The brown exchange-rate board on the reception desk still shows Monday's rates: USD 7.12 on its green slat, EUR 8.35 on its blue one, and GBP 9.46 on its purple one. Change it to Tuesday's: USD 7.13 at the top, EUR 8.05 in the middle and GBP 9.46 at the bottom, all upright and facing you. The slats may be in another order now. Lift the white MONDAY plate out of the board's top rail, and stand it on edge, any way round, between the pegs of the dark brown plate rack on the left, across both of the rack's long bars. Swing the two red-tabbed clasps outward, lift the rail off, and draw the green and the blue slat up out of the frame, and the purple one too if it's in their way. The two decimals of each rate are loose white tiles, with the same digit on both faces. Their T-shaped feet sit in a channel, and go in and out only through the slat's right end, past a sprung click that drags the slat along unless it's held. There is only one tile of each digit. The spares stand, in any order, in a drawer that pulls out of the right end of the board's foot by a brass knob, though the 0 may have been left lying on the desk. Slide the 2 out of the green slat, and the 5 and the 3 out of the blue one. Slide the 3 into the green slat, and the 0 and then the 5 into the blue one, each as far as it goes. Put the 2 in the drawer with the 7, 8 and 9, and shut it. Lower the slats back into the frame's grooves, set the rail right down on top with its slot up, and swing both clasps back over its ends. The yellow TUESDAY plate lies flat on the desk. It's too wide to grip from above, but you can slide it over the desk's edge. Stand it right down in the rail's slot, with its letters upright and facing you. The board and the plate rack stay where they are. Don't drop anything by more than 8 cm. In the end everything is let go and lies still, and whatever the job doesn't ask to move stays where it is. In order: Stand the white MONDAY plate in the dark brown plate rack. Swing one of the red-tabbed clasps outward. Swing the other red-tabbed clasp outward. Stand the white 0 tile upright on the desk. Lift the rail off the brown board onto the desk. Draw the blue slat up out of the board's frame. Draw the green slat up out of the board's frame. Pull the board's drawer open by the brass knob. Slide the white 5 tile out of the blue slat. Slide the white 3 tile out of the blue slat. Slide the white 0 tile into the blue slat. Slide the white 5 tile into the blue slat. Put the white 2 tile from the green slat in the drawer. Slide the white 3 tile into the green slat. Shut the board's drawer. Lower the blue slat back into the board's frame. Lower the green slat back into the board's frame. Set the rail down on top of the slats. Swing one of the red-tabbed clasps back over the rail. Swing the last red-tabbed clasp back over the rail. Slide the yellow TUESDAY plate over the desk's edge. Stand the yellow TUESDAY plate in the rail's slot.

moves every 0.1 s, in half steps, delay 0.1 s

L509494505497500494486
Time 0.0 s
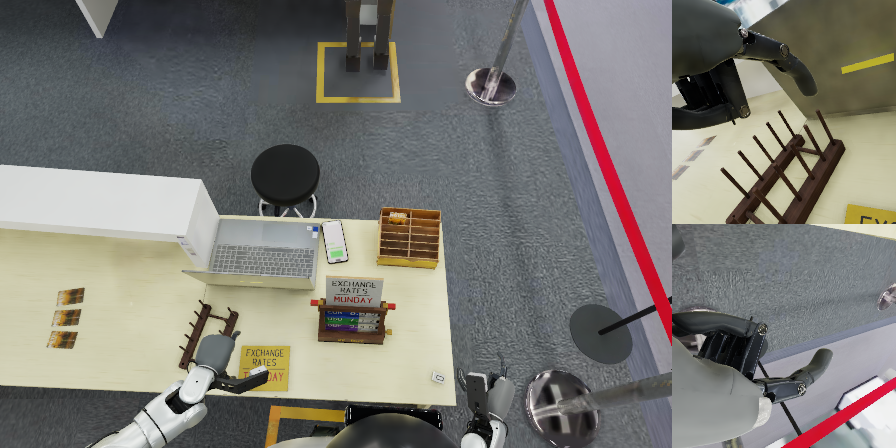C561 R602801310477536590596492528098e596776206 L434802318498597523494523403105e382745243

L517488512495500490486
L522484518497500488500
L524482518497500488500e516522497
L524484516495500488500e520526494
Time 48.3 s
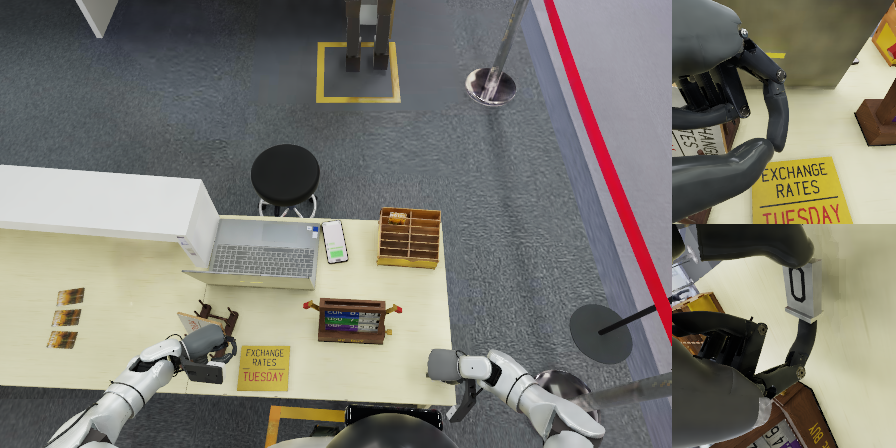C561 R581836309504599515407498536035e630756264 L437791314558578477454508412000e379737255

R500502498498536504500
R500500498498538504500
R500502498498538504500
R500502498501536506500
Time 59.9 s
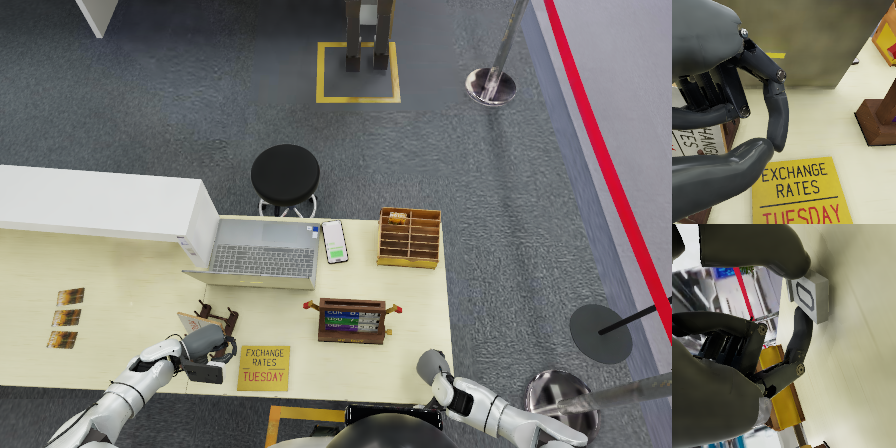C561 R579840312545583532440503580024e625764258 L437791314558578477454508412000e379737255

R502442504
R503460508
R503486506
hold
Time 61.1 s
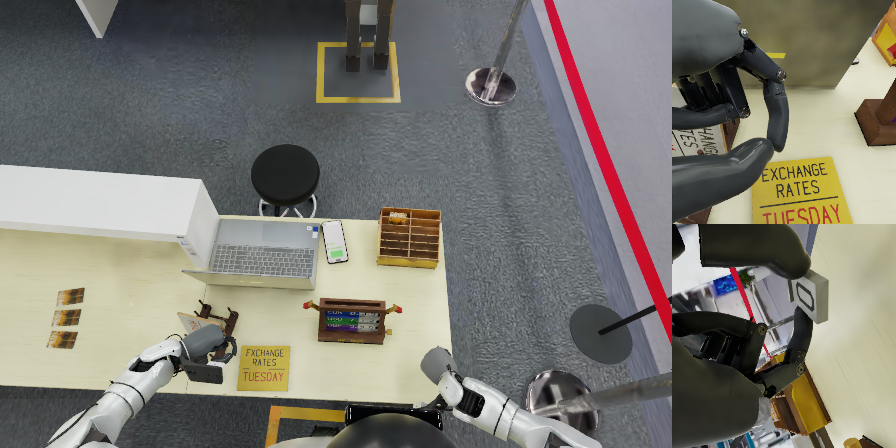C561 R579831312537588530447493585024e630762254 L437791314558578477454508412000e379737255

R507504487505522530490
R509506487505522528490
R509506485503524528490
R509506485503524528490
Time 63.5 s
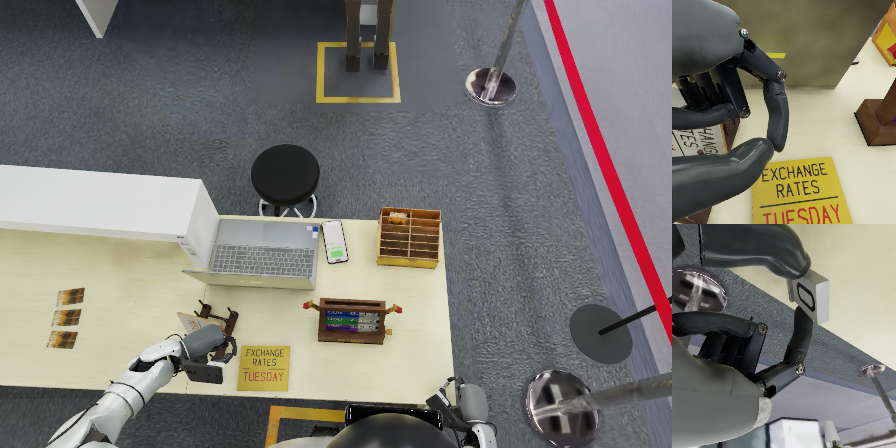C561 R584832302457568559569483570024e609775214 L437791314558578477454508412000e379737255

R501508488503524530490
R499508488503522528490
R499512490504514518490e445508493
R499518494501508510490e447508497
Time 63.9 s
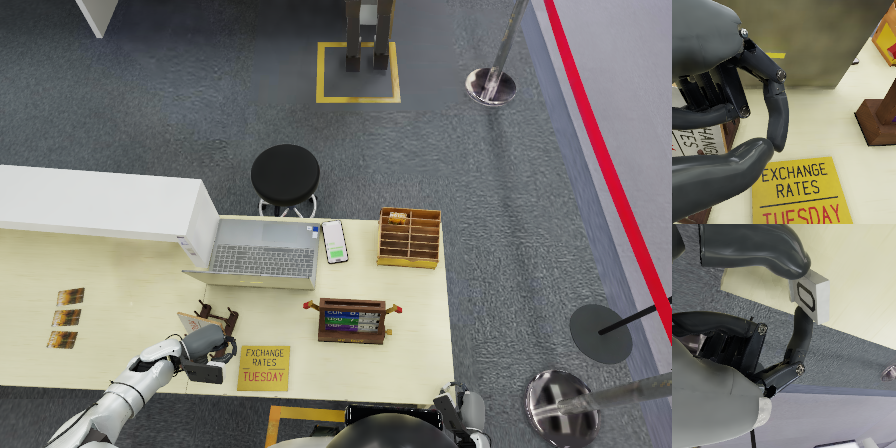C561 R585834300454557568581497558024e599777212 L437791314558578477454508412000e379737255

R502518496499508508490
R500512498501504506490
R498510498
R498510500e468504505
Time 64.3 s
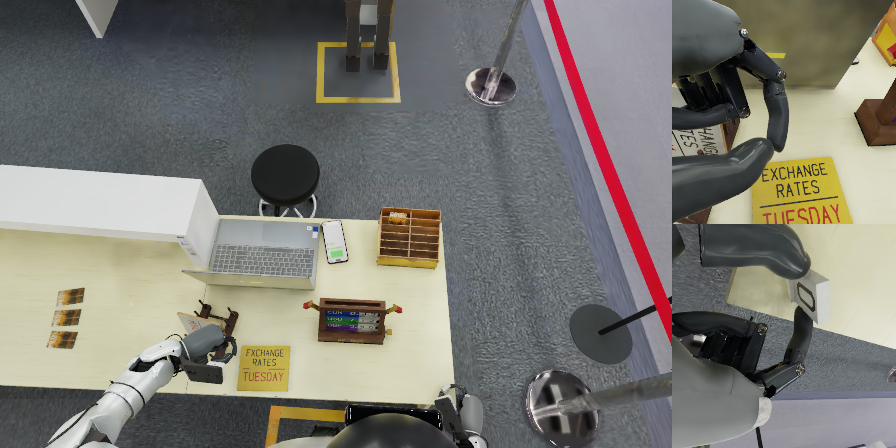C561 R585836299453554570583500555024e593778212 L437791314558578477454508412000e379737255

R500512500e464504505
R500510500
R498504500
hold
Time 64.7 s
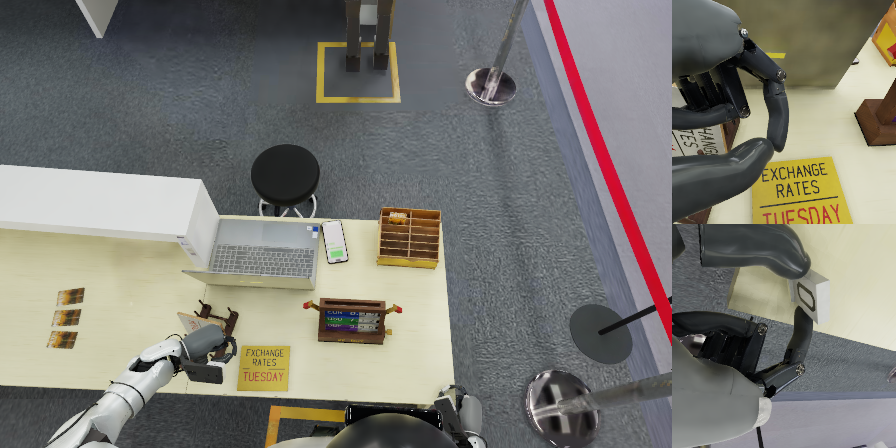C561 R585838299453554570584501555024e588779213 L437791314558578477454508412000e379737255

hold
hold
hold
R500502500500500500504
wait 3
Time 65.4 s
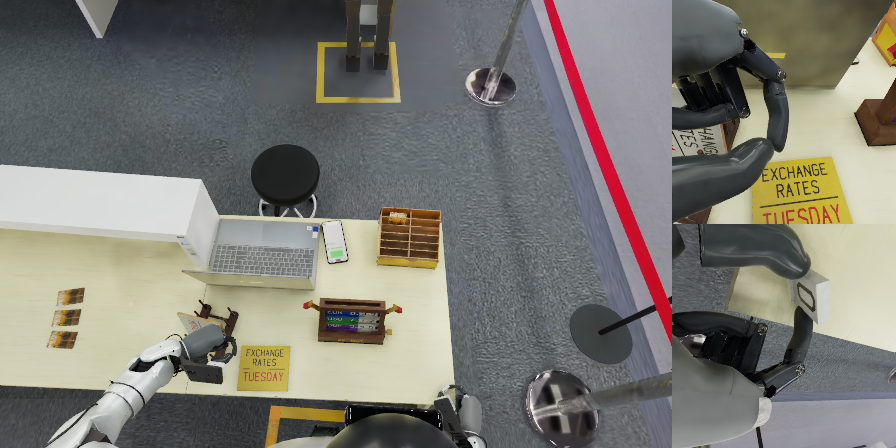C561 R585838299453554570584501555024e588779214 L437791314558578477454508412000e379737255

hold
R500500500500500500514
R500500500500500500508
hold
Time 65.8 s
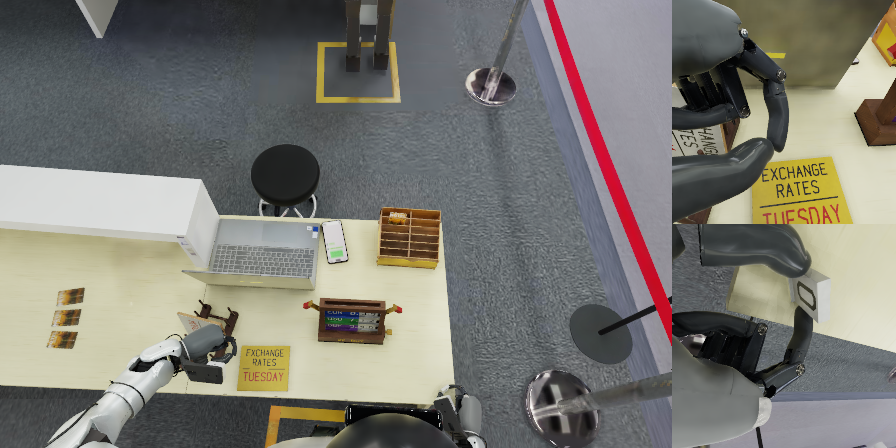C561 R585838299453554570584501555025e588779214 L437791314558578477454508412000e379737255

hold
hold
R500500500500500500515
R500500500500500500515
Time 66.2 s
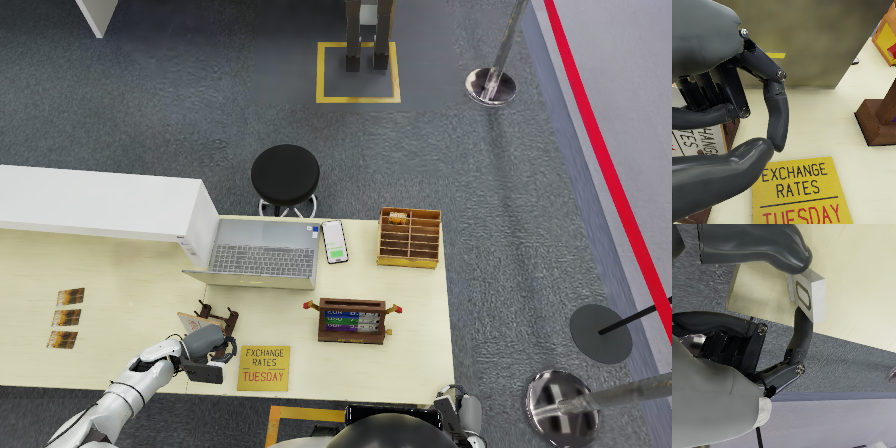C561 R585838299453554570584501555027e588779214 L437791314558578477454508412000e379737255

R500500500500500500508
hold
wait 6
R505482491
R510466483
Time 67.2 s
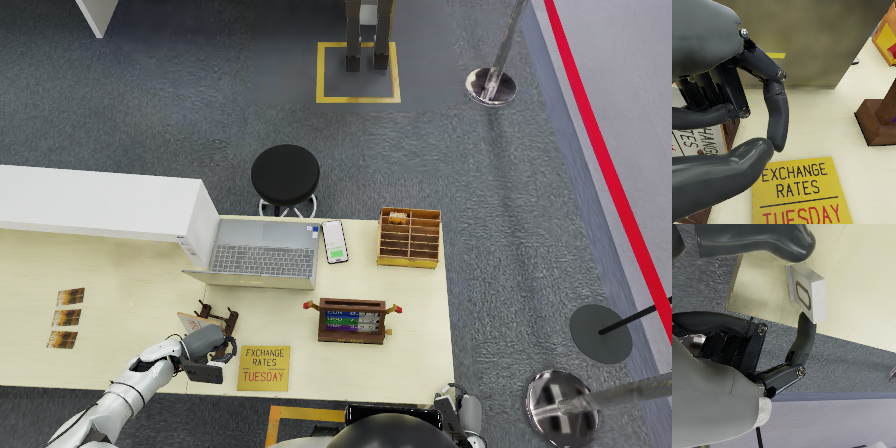C561 R585838299453554570584501555038e588779212 L437791314558578477454508412000e379737255

R506460481498496496500
R501456488495494494500e496484456
R473444516495482490500e501488472
R454436542493474485500
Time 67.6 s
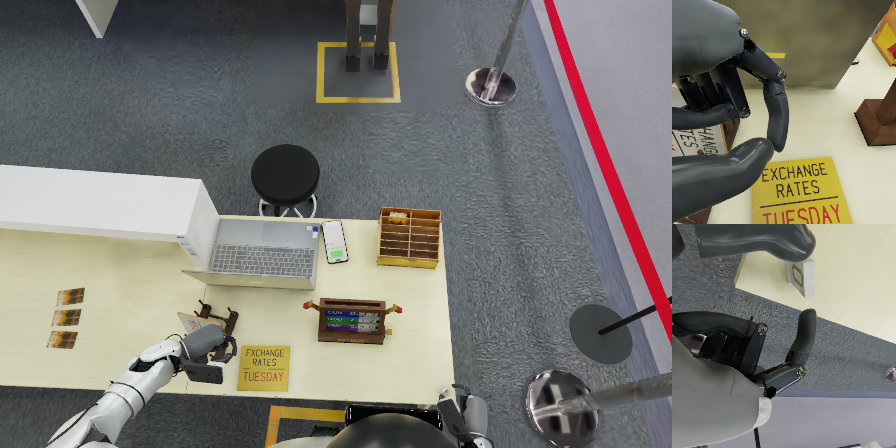C561 R585829298452557567581499558038e590776205 L437791314558578477454508412000e379737255

R445428553492468481500
R445426555492468481500
R445426557494468480505
R445426557494468480505
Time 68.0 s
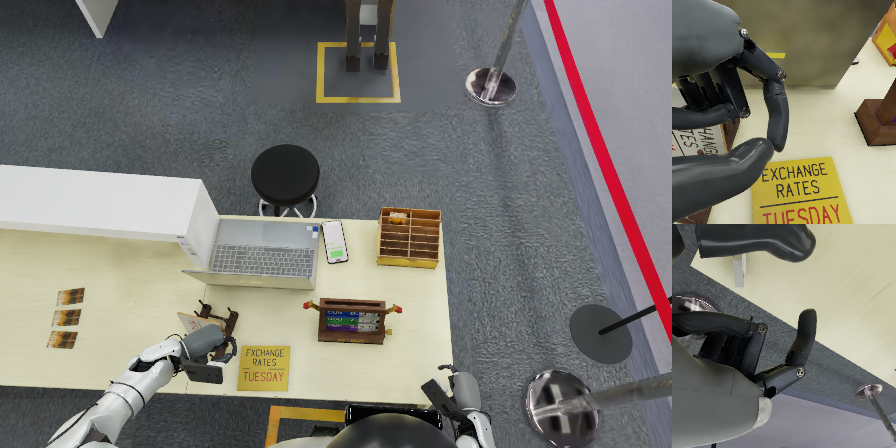C561 R573815308447568551566495575039e595776207 L437791314558578477454508412000e379737255

R443426557494468480505
R445424559494470480500
R445424559494470480500
R443422561496468482500
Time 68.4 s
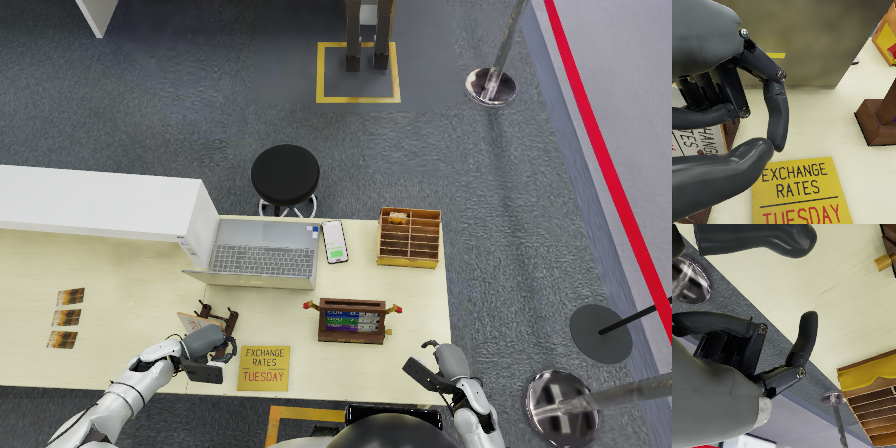C561 R561801319448579533546493589042e600779222 L437791314558578477454508412000e379737255

R441430562494470480500
R442434564492472481500
R441448558492476483506e446490611
R447462553493480485506e436484596
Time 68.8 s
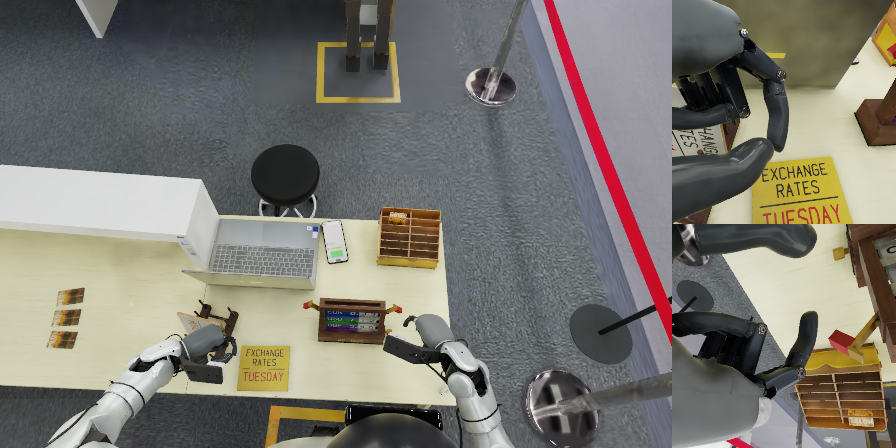C561 R550789331455588516525495597043e597779245 L437791314558578477454508412000e379737255

R452472543491486489500
R454482542489488487505
R448494543487488485505
R449494541489488485500
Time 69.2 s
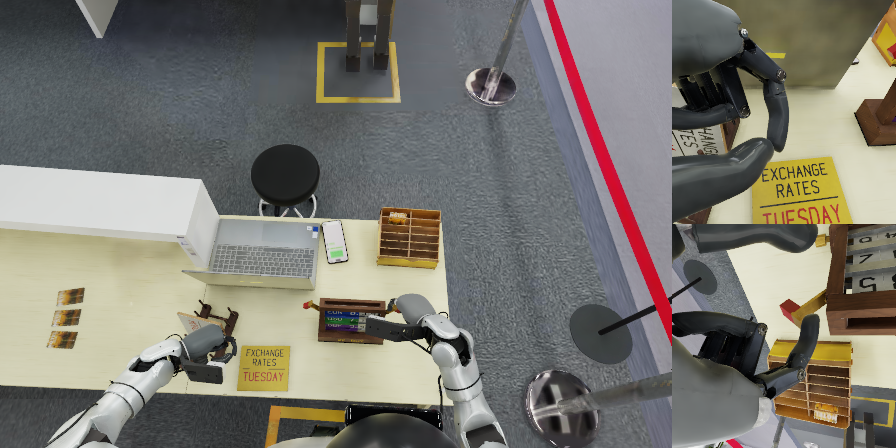C561 R541786338462592505515501599047e587776260 L437791314558578477454508412000e379737255

R470494523493494491500
R478498518495496492505
R476506518491496493505
R474502520493494493500e471476531
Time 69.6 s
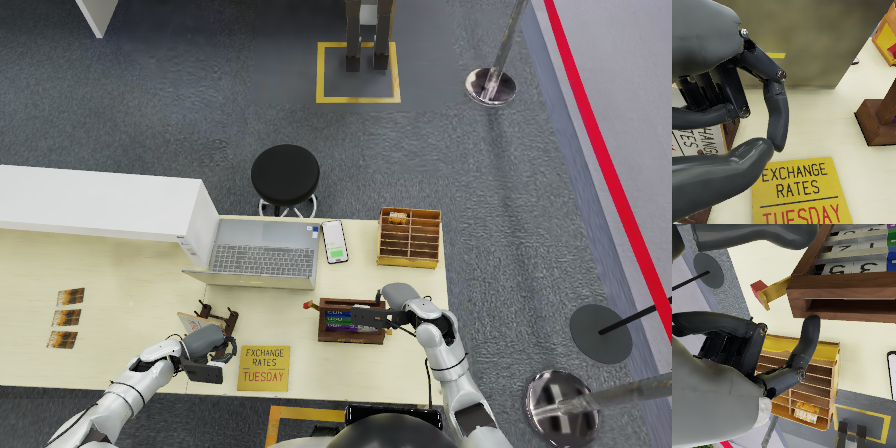C561 R533786345470595496509508599050e581769271 L437791314558578477454508412000e379737255

R479500516495496492500
R481498512496498496500
R487500511496498496500
R491502509
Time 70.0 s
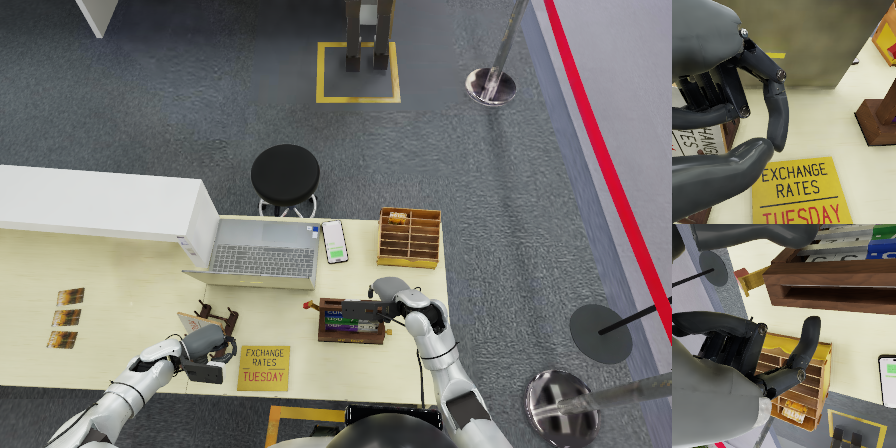C561 R529786348474596491507511599051e576765276 L437791314558578477454508412000e379737255

R491500507498498496500
R492502505
R490500505498498496500
R493502507
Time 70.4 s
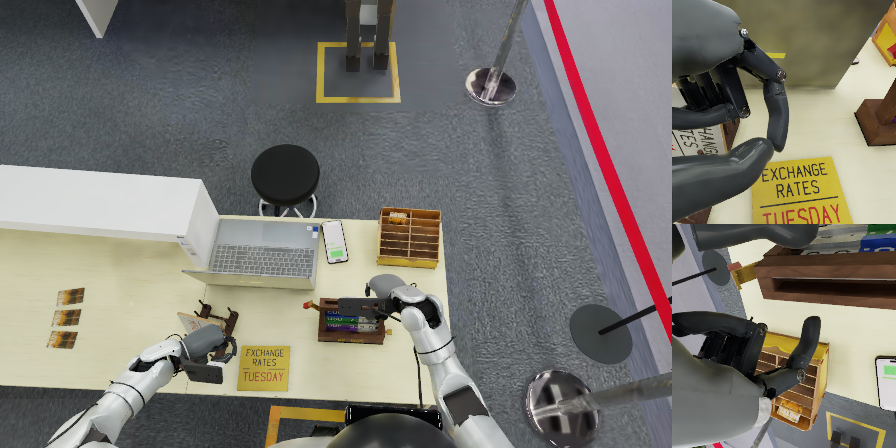C561 R527786349476596489506513599051e575763278 L437791314558578477454508412000e379737255

R494500505500498498500
hold
hold
hold
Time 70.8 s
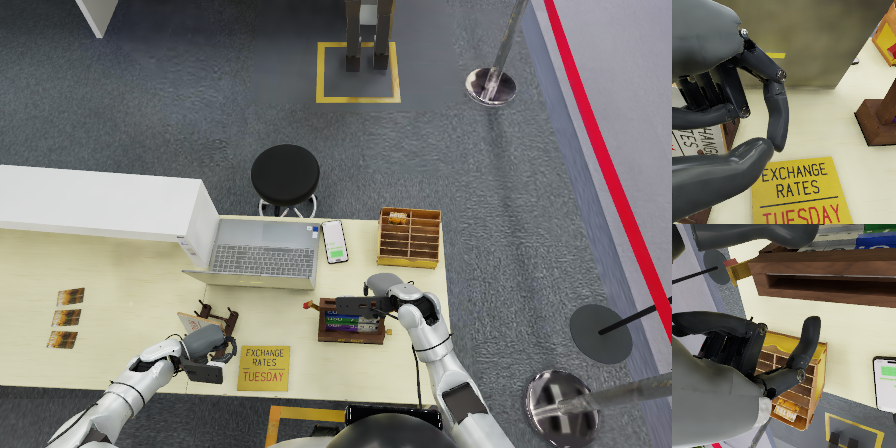C561 R526786350477596488506514599051e574762279 L437791314558578477454508412000e379737255

hold
R500514500498500498500
R498530500
R500536496
R501536492
R501524494498498500486
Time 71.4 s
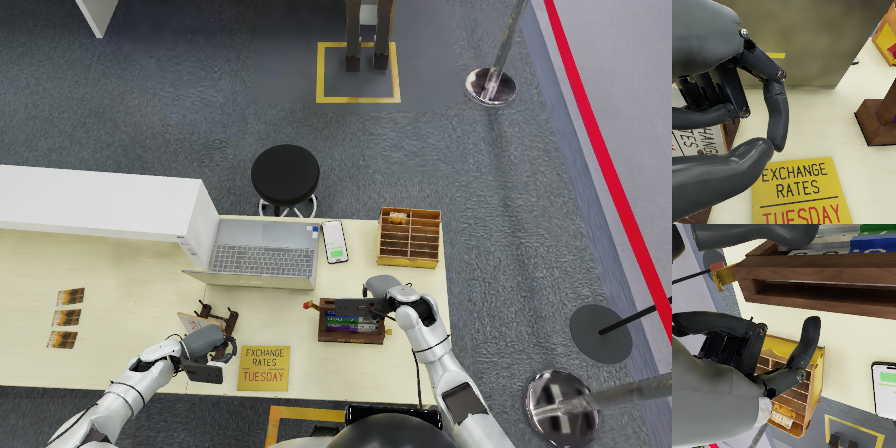C561 R525791350477597488506514599051e575763279 L437791314558578477454508412000e379737255

R502512496498498500486
R502504500500500500476
R500502498500500500483
R500504498500500500481
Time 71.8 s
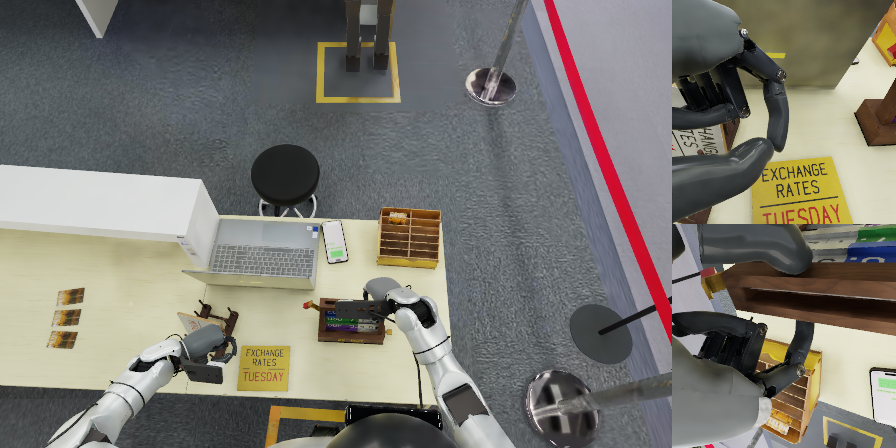C561 R526794349477596487505514599029e576763278 L437791314558578477454508412000e379737255

R500504498500500500481
R500494500500500498475
R500482502498500498475
R499464506500500500475
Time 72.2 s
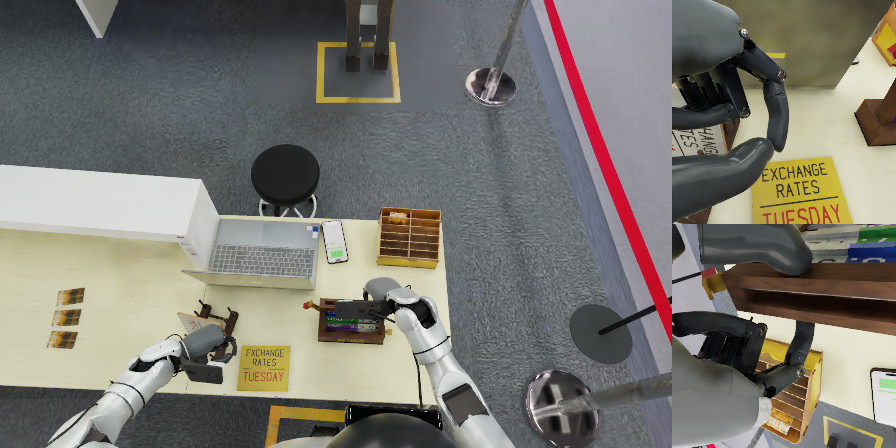C561 R526794349478597487505514599028e575763278 L437791314558578477454508412000e379737255

R497448510
R497464508
R498486504
hold
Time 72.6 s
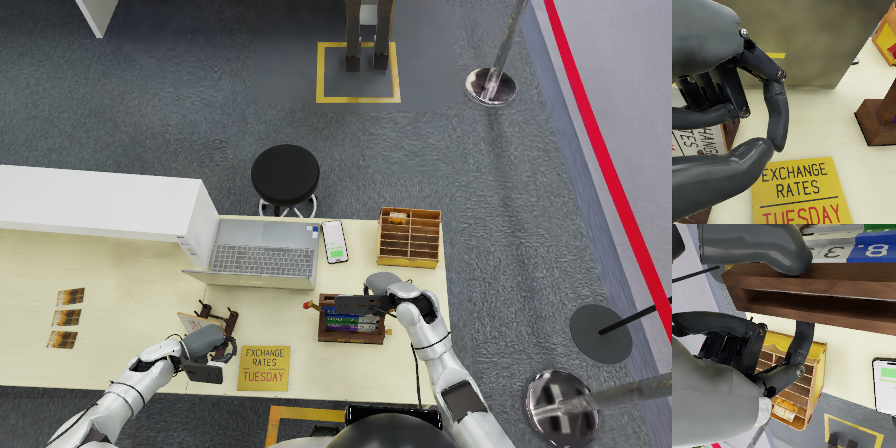C561 R526787350478597487505514599028e574761280 L437791314558578477454508412000e379737255

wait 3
R493500470508496501490
R485502443516494501490
R481512427516492499490
R487510451510494499490
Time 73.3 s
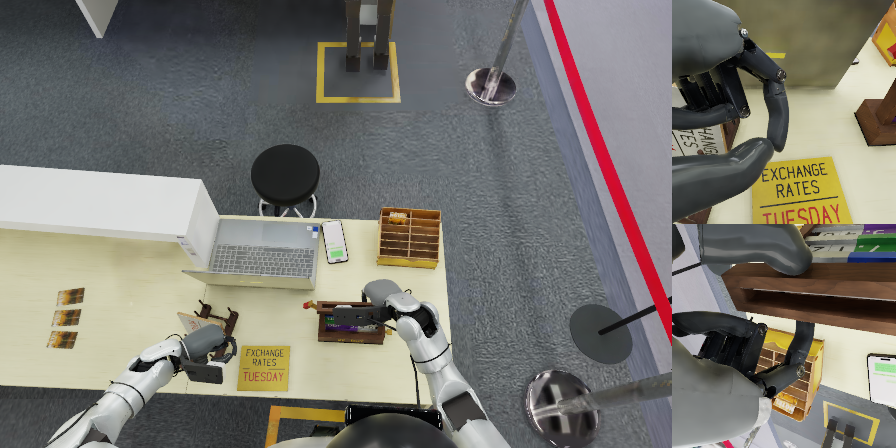C561 R524786343478597494502507600028e575766274 L437791314558578477454508412000e379737255

R488524459508496499490
R484536455510496499490
R479546448506494499490
R480550456
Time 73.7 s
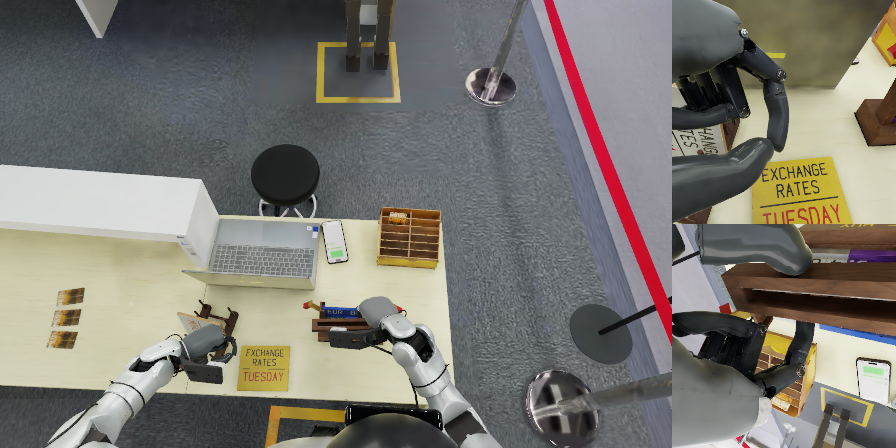C561 R520791334478598500499499600028e577773265 L437791314558578477454508412000e379737255

R478556460504498500490
R478562460e494518452
R487540473e489512467
R482540476
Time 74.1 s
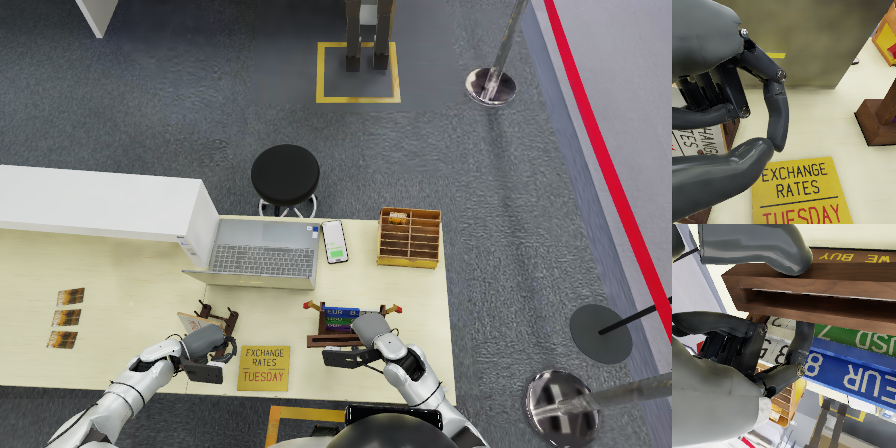C561 R517802327479598503497497600028e577776256 L437791314558578477454508412000e379737255

R480550476502498502490
R477566464
R488546475
R486544475
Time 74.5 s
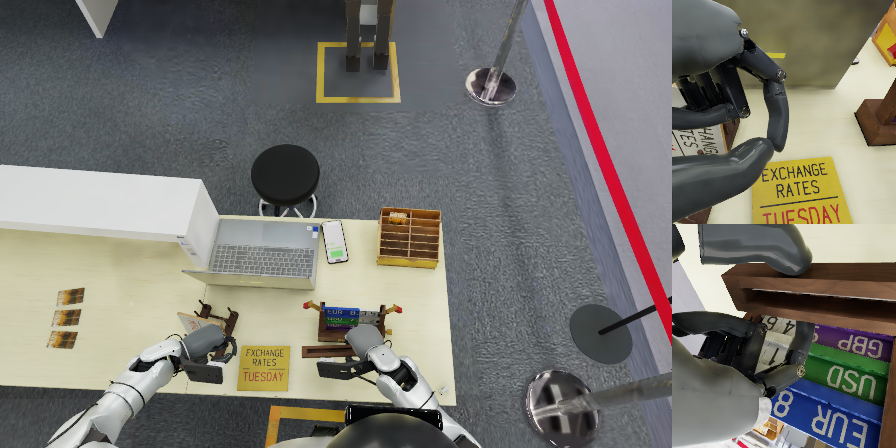C561 R513811322477597503497496600028e576778252 L437791314558578477454508412000e379737255

R480554474
R477564464
R484542475500498498490
R484540477
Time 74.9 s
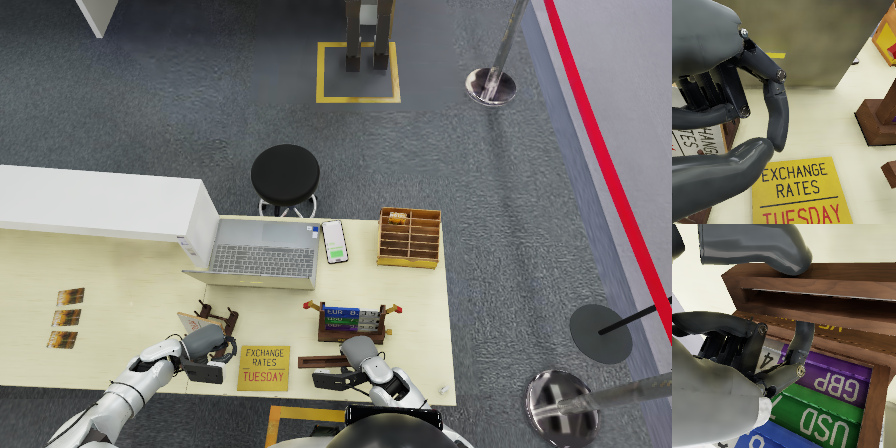C561 R510822317478597503497496600028e575779249 L437791314558578477454508412000e379737255

R482542478
R484544473
R486536481502498500490
R487528485
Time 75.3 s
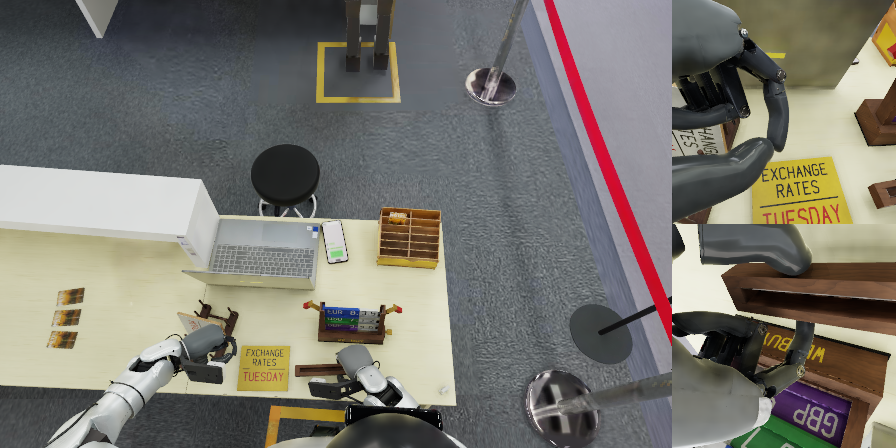C561 R507830313478598504497495600028e573779247 L437791314558578477454508412000e379737255

R491524489
R493518495
R496516496e503498514
R496512498e505498514
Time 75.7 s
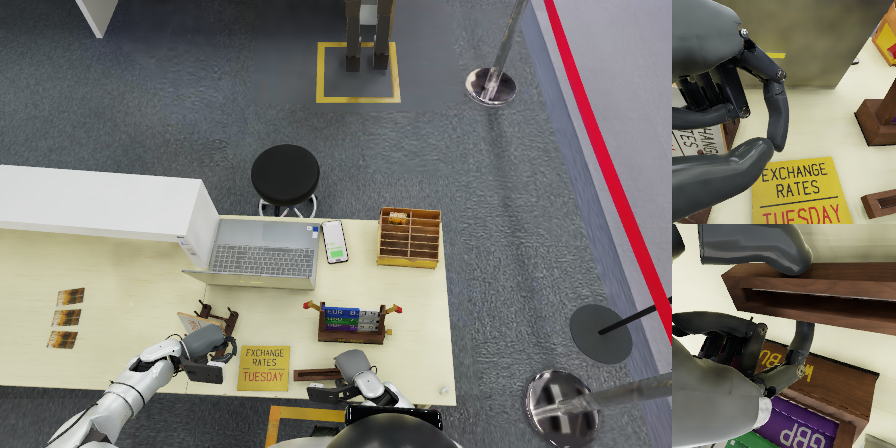C561 R505835311478597504496495600028e572778247 L437791314558578477454508412000e379737255

R502510502
R500510500
R498508500
R498506500
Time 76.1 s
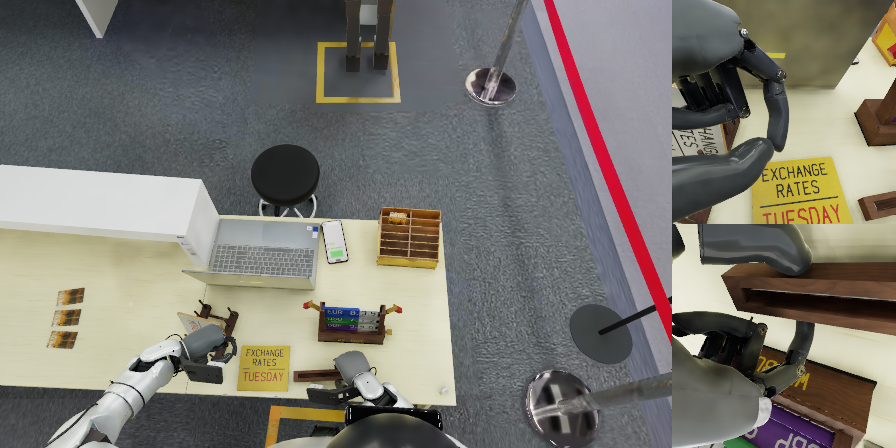C561 R505837310478598504496495600028e572778249 L437791314558578477454508412000e379737255

R498506502
R498504500
hold
hold
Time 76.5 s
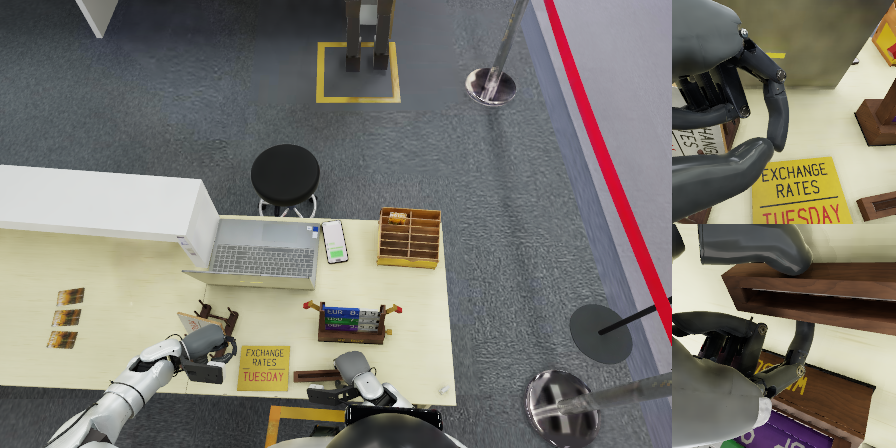C561 R505838311478598504496495600028e572778249 L437791314558578477454508412000e379737255

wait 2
R498500500500500500514
R498500502500500500511
R500500502500500500509
hold
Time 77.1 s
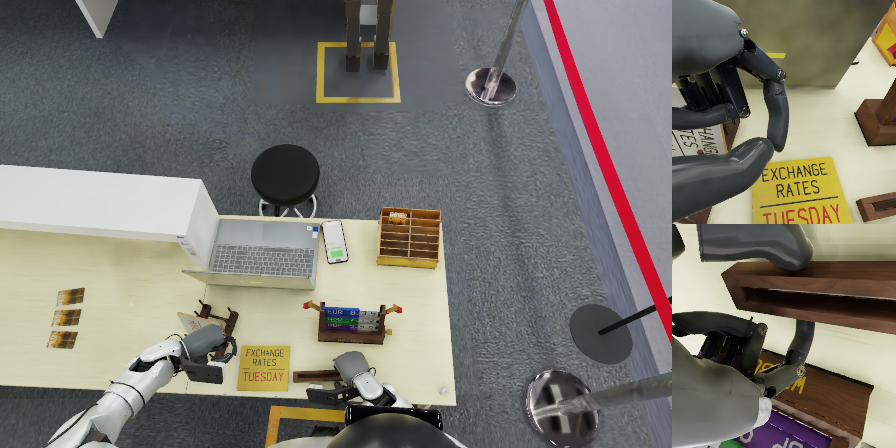C561 R505838311478598504496495600032e571778249 L437791314558578477454508412000e379737255

hold
hold
R500500500500500500524
R500500500500500500524
R500500500500500500511
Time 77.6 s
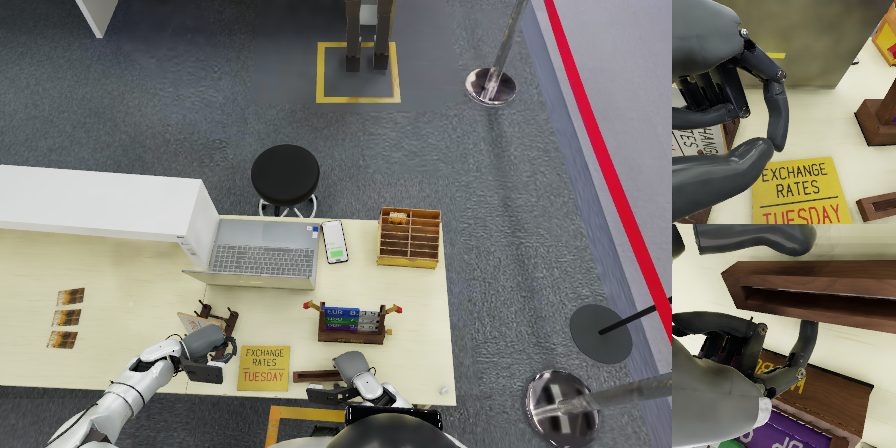C561 R505838311478598504496495600049e571778249 L437791314558578477454508412000e379737255

hold
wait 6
R500476500
R500454500
R503438512500502504500
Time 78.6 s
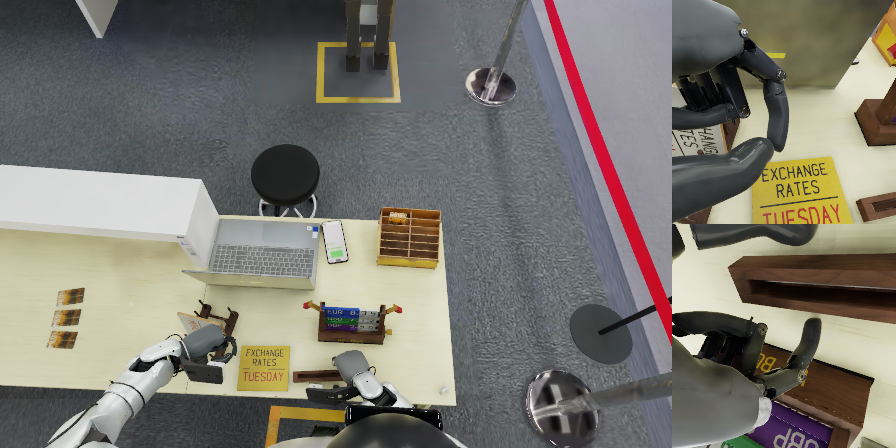C561 R505835311479598504495495600053e572778249 L437791314558578477454508412000e379737255

R506432522501502506500
R508418541503502508500
R509408555503502510500
R512404561503504512495
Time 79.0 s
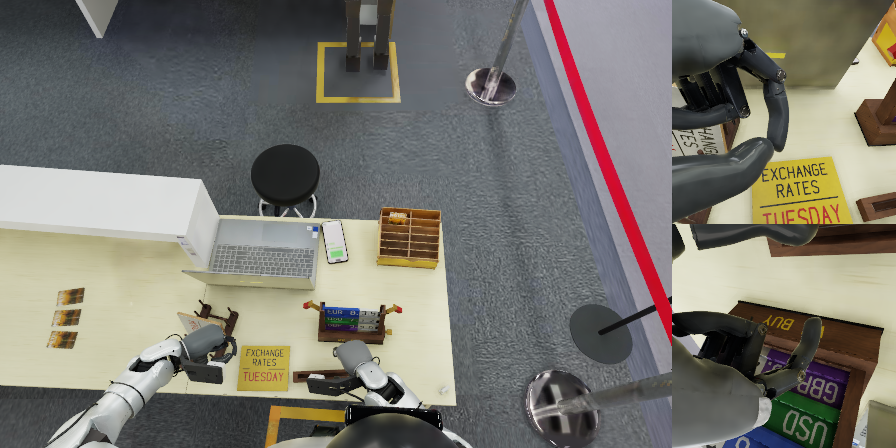C561 R506820316474596504496495600054e575778250 L437791314558578477454508412000e379737255

R511404559503504512495
R509406559503504510495
R508406562505504510500
R508418562501504508500
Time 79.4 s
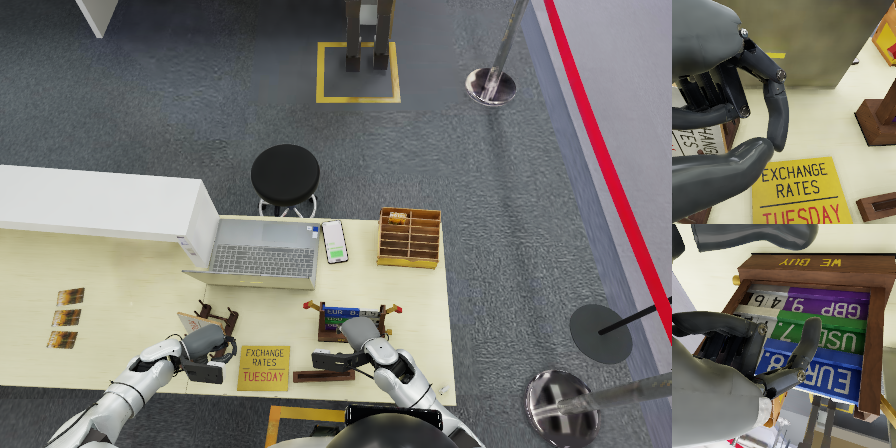C561 R508801328467594506499493600050e575776257 L437791314558578477454508412000e379737255

R510432561497504506500e474474545
R509460559490504503490e474470549
R509482551484504499490
R507492537488504499500
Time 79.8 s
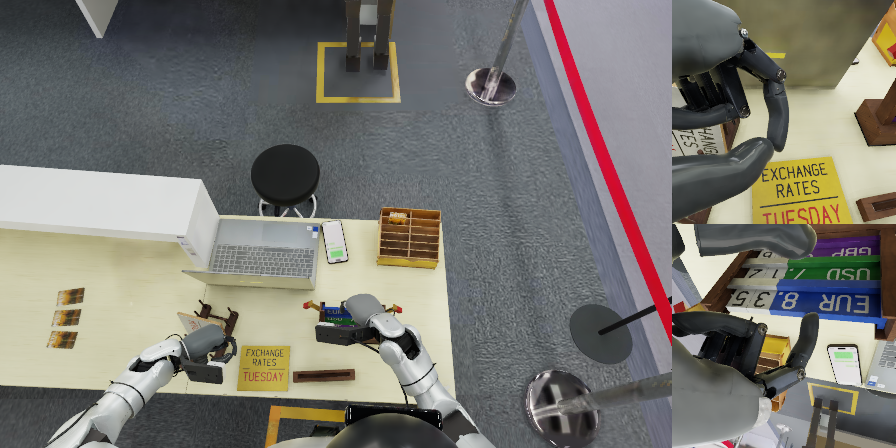C561 R510790340464593502502499600040e571771266 L437791314558578477454508412000e379737255

R505502530490504499493
R504514522488502497493
R504512520490500497500
R503508516492500497500
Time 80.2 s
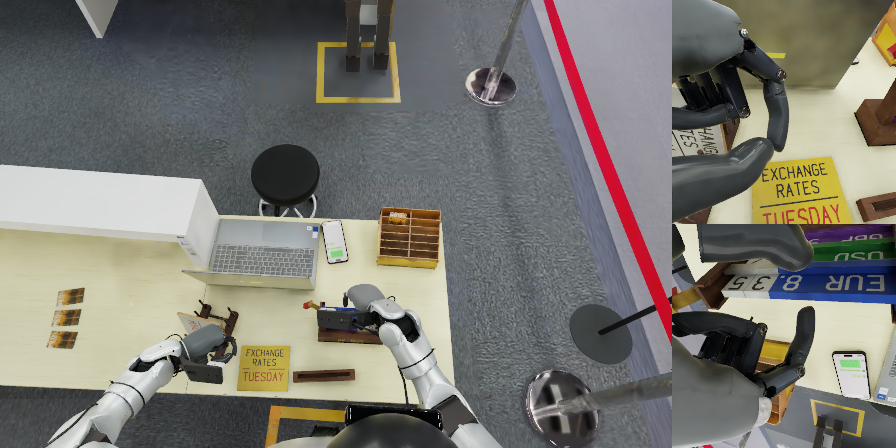C561 R511792345466594495504507600031e569766273 L437791314558578477454508412000e379737255

R503506512494502497500
R501504510496502498500
R501506508496500498500
R501506510494500499500
